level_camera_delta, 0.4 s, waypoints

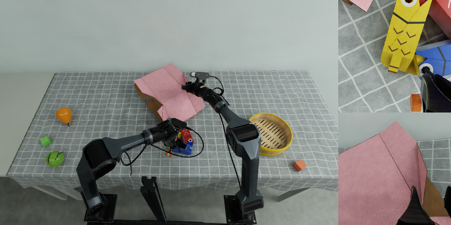R 92 792 727, -32 50 81, 93 32 17, 31. L -4 866 409, 7 98 17, 89 1 -46, 5. Camera 939, -2 82 57, 100 2 0

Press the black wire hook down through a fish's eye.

R500500500500500500501 L499514499500499501495
